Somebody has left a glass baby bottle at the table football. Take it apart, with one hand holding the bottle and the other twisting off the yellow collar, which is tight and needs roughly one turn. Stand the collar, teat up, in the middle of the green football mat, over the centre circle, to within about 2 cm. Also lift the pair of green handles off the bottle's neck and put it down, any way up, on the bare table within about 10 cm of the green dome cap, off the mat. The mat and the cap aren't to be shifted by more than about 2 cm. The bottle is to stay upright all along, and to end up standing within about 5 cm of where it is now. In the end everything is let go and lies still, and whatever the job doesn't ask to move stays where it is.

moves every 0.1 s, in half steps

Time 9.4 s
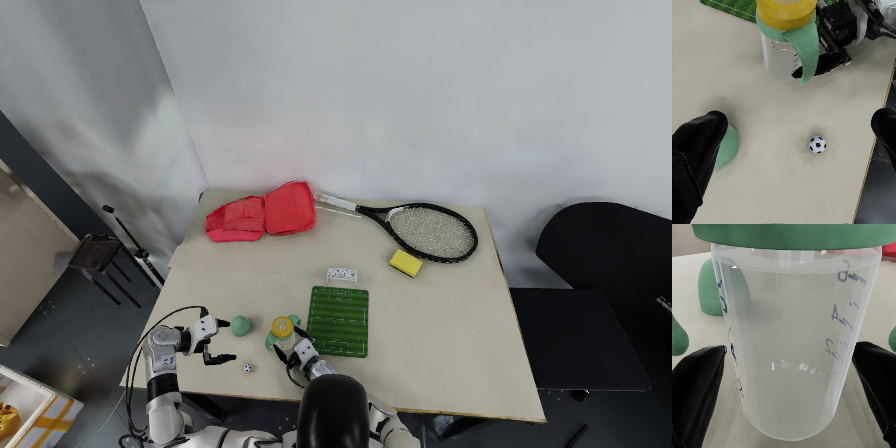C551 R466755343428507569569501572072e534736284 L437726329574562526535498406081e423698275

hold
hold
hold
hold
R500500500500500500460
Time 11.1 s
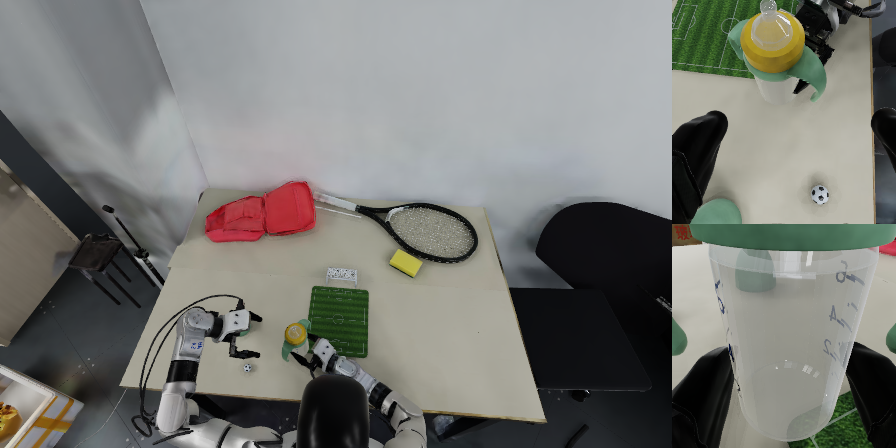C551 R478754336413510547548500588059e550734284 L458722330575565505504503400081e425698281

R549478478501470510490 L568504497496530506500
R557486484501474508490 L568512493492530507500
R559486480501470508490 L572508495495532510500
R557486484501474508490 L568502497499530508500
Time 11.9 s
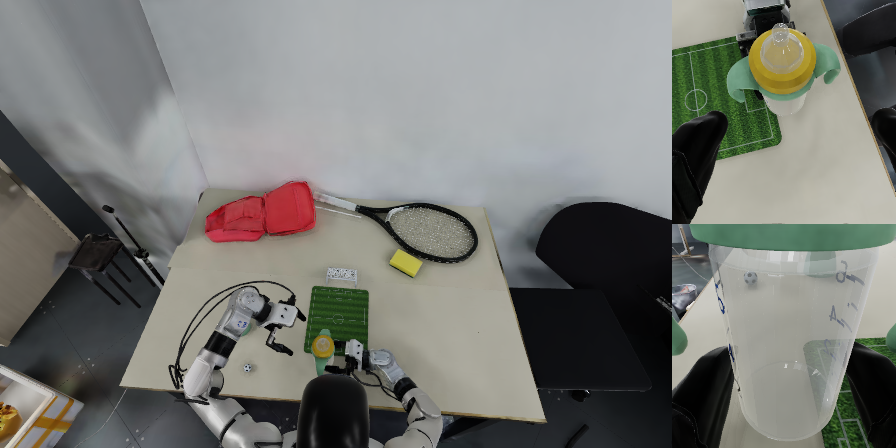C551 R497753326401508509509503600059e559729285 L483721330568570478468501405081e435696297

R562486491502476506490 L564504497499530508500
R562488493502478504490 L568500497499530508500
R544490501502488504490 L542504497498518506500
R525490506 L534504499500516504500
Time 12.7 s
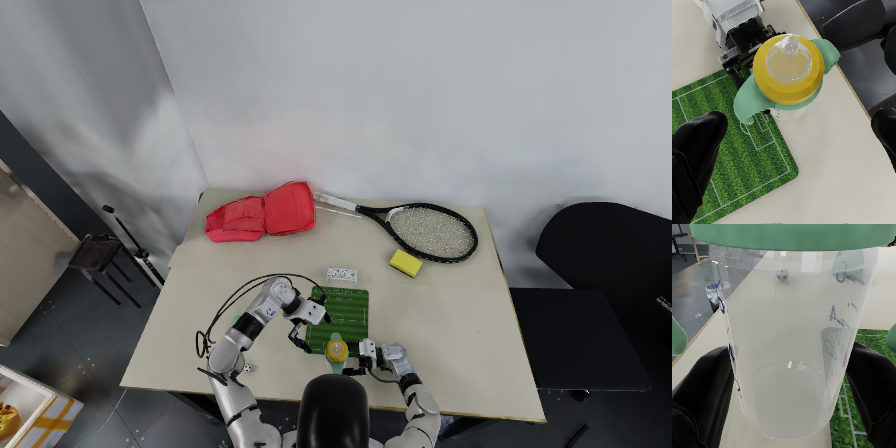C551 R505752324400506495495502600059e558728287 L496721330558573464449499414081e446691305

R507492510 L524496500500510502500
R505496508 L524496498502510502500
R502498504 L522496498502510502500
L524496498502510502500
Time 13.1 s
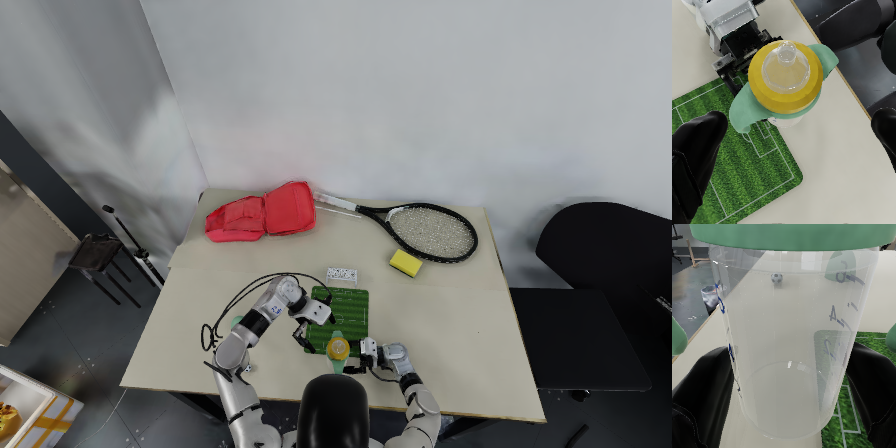C551 R505752325400505497497502600059e558728287 L499721329556574461445498417081e449690307

L518494501502508502500
L512494499502506502500
L508496499
L510496499
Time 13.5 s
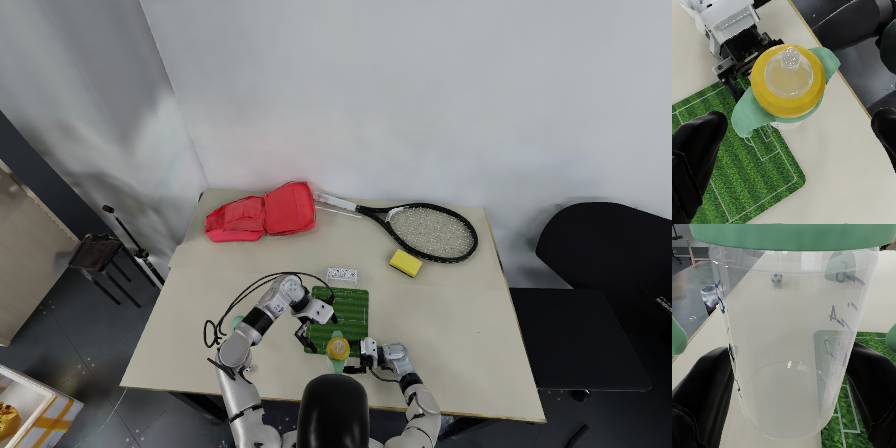C551 R505752325400505497497502600059e558728287 L500721330555574460444498418081e451689307

L510494499
L510494499
L506496500
hold
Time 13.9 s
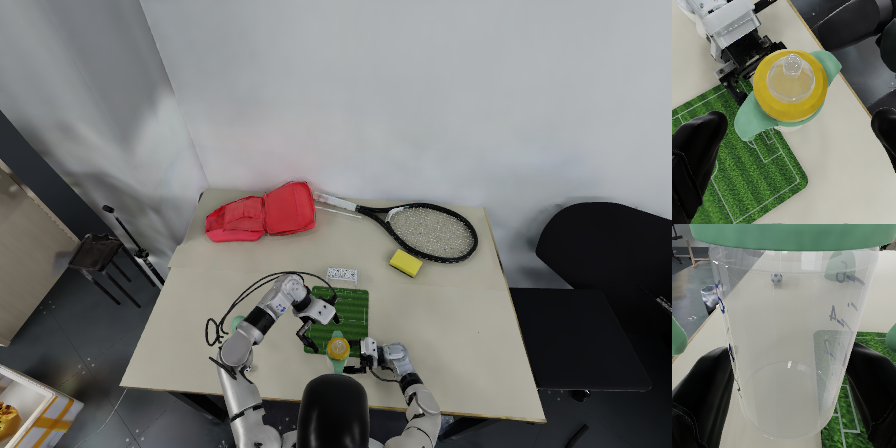C551 R505752325400505497497502600059e558728287 L501721329554574460442498418081e452688308

hold
hold
hold
L511518491500508500500
L521532484500512500500
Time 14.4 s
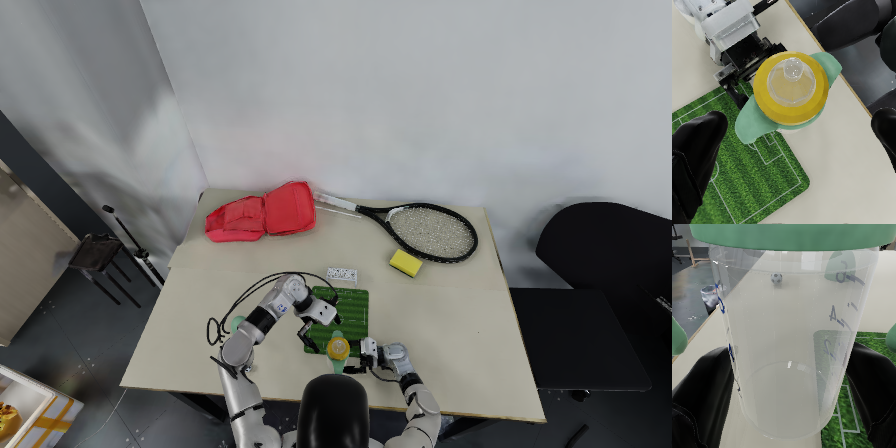C551 R505752325400505497497502600059e558728287 L502722329553574459440499420081e453689308

L521536484500514500500
L515534487500512502500
L513530489502510500500
L509528491502508502500
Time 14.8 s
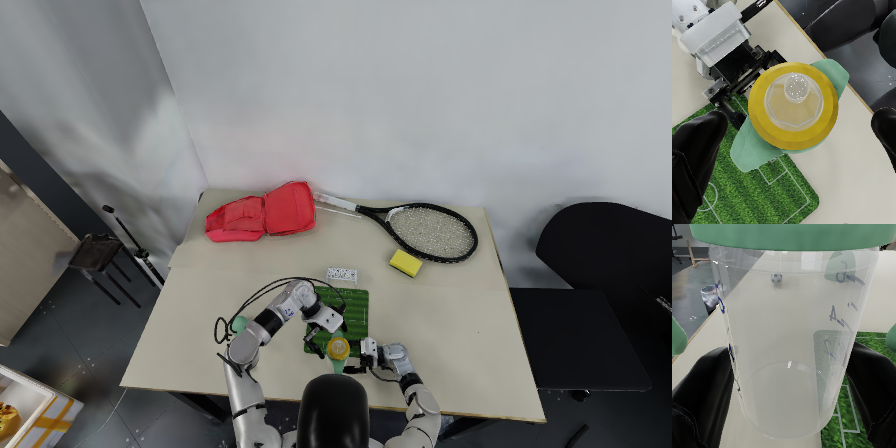C551 R505752325400505497497502600059e558728287 L506727326551574455435499424081e455691309

L508524493500506502500e510498503
L508522493500508502500e512494503
L506514494
L504514496
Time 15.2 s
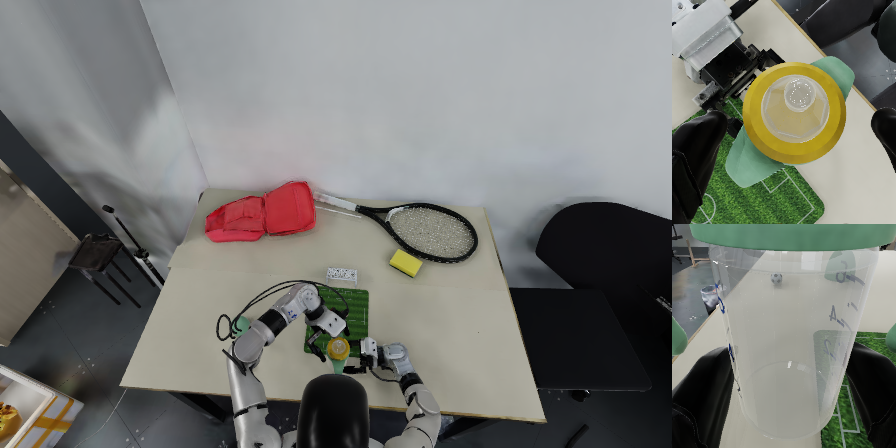C551 R505752325400505497497502600059e558728287 L507730325548574454432498427081e457691310

L506512496500504500500
L508514493
L506512496
L498508500
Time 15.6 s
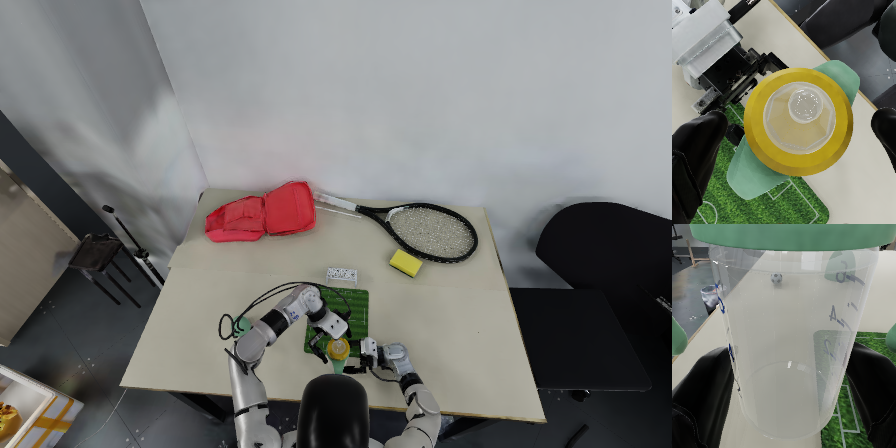C551 R505752325400505497497502600059e558728287 L508731324548574453430499428081e457691310

L498506498
L498506500
L496506500
L496506500
L498504500
hold
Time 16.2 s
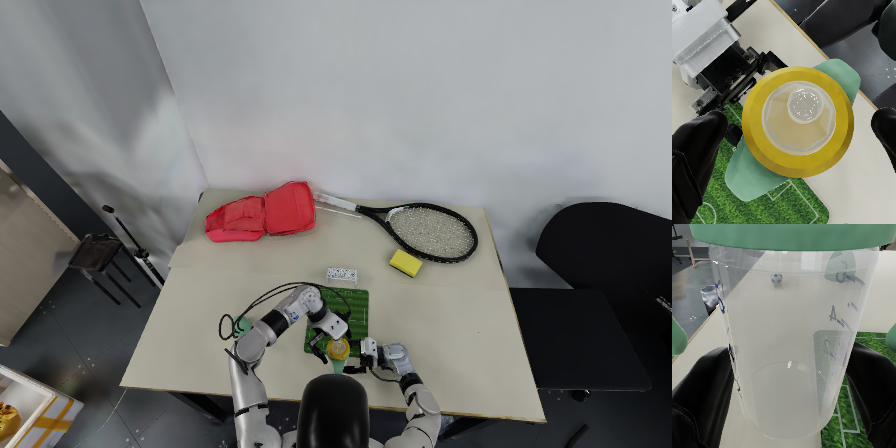C551 R505752325400505497497502600059e558728287 L508732324547574453430499428081e457692310

hold
hold
L498502500500500500460
L500502502500500500460
R509500507500516500490 L509502509500484500460
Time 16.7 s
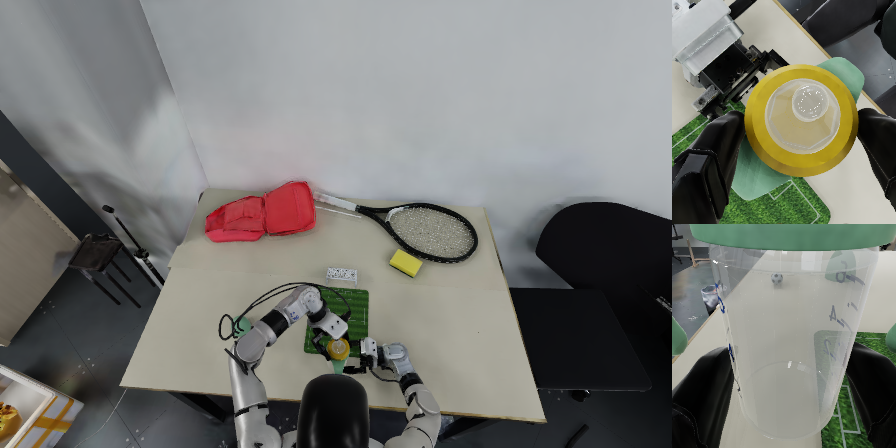C551 R506752325400505498498502600059e559728286 L508732325548574454431499427060e457692310

R517500515500534500490 L515500515498468500460
R517498517500544500490 L521500518498454500460
R520500521500548500490 L522498522498450502460
R518498521500546500490 L522498522498450502490
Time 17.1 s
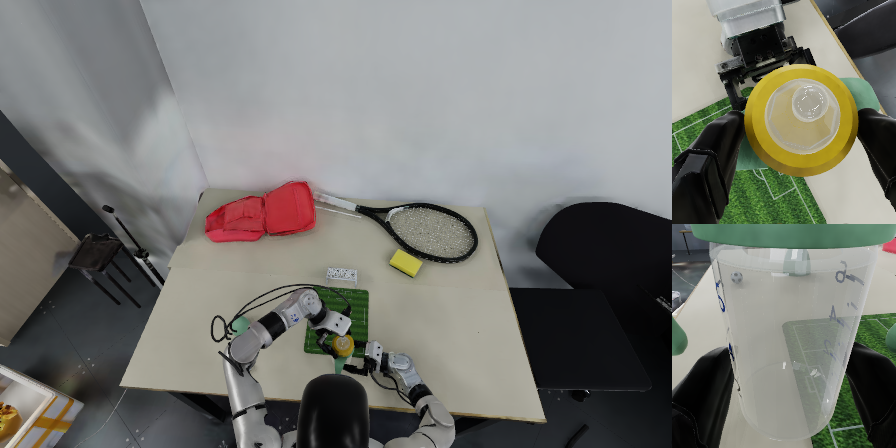C551 R509752328403506523524503597059e566728279 L512732328558574467451499413060e455690309

R520500521500548500490 L524498524498450500490
R520498521502546500490 L524498522498450500490
R522498520502548500490 L524498524500448500490
R522494522504548500490 L524494524500448500490
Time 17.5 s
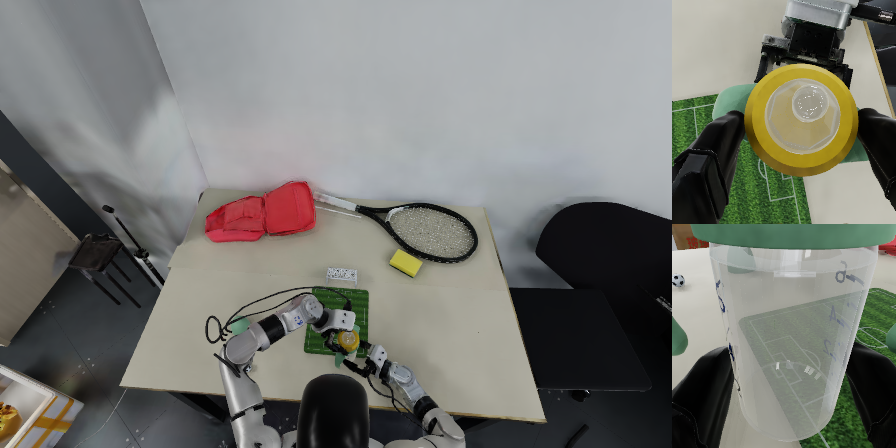C551 R513753332414507551551503586059e570728273 L516732332565575485479498402060e453688308

R524494520504548500490 L524494524500448500490
R522494520504548500490 L524494524500450500490
R524494520504548500490 L524494522500450500490
R523494518504546500490 L524492524502450500490
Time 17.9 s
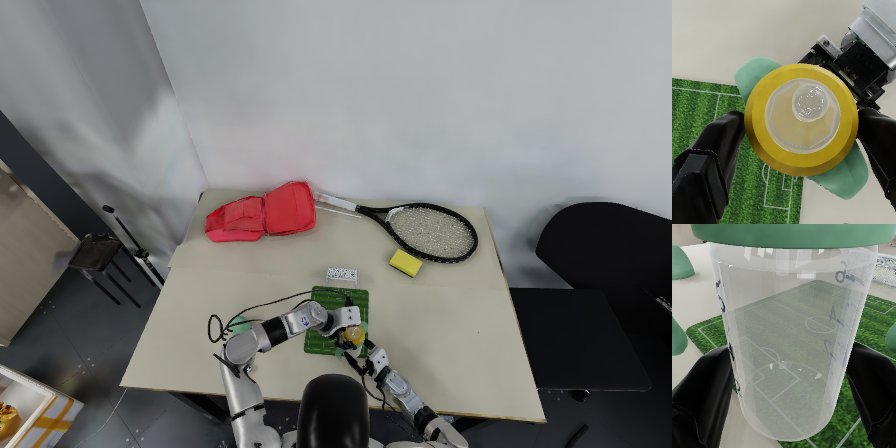C551 R518753336433507574574503567059e571728268 L520732336566575505509499400060e454687308

R523494518504548500490 L522492522502450500490
R523494518504548498490 L522494520500452500490
R523494516504548498490 L524492520500452500490
R525498516502548498490 L522494522500450498490
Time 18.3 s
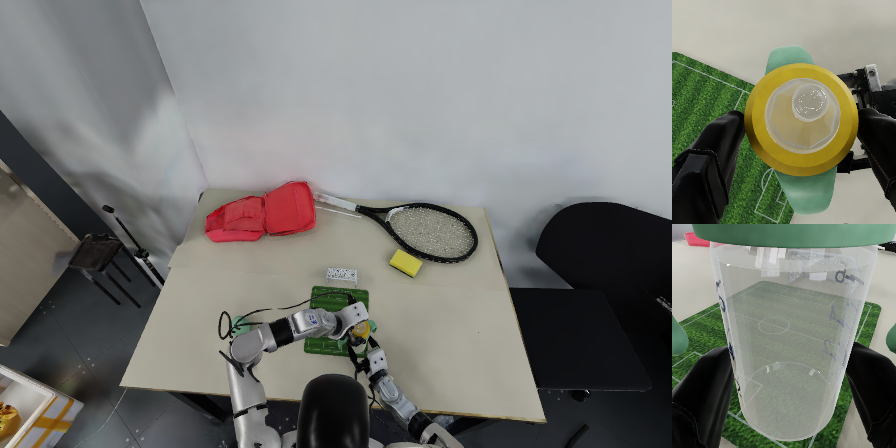C551 R522753341458508590591502542059e569731266 L524732340560576525537501407060e458688310

R523498514502548498490 L522494522498450498490e529530510
R525496514502548498490 L522494522498450498490e533538510
R525494514504548498490 L522488524500450498490
R515492509506530498490 L511488517500466498523
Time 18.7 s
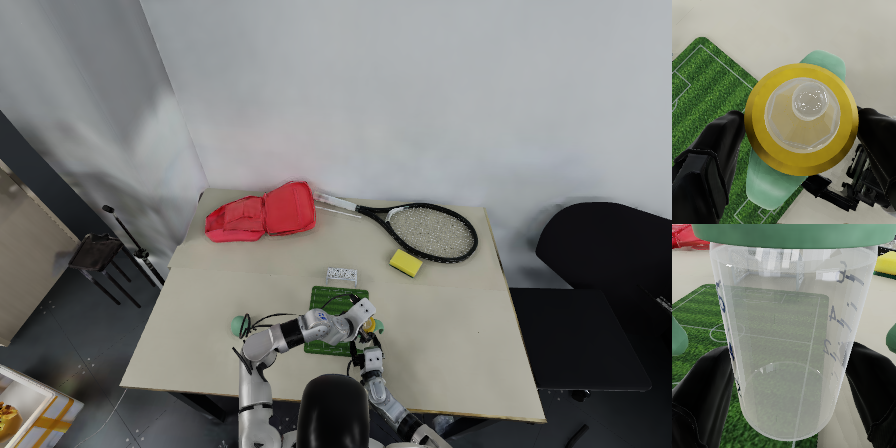C551 R526753344485509598599502515059e564734266 L527732343551576540562501421061e463694311

R506492502506512498490 L505488510502484496523
R500492498506502496490 L500490504502496498519
R498494498 L504492500
R496494496 L504494500
